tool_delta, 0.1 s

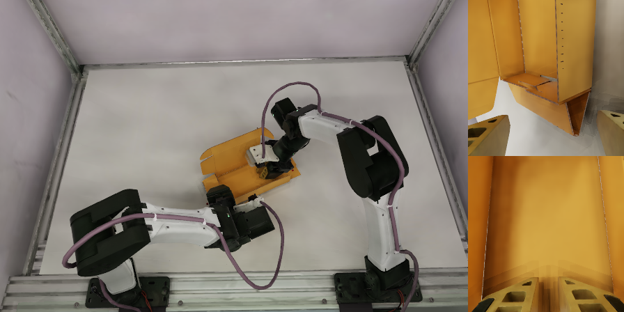R 54 928 458, -56 79 -25, -41 0 91, 12. L -54 895 354, -13 67 73, 27 73 -63, 64. Camera 943, -2 87 48, 100 3 0

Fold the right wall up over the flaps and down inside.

R492499502501496501499 L500499501500500499501
